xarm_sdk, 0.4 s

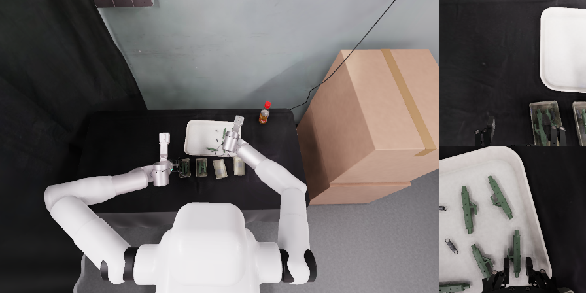R 564 -104 22, 33 -10 -94, -29 -96 0, 23. L 461 206 93, 58 5 -81, 8 -100 0, 69. Camera -4 -22 1184, 45 -1 -90, 1 -100 1
right.set_servo_cartesian([563.7, -103.8, 22.3, 179.9, -20.5, -16.7])
right.set_gripper_position(277)
left.set_servo_cartesian([460.6, 206.2, 92.8, -179.8, -35.8, 4.4])
left.set_gripper_position(837)

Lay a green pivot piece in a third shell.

right.set_servo_cartesian([562.2, -102.7, 17.0, 180.0, -20.1, -16.8])
right.set_gripper_position(110)
left.set_servo_cartesian([460.8, 206.5, 93.0, -179.8, -35.8, 4.4])
left.set_gripper_position(846)
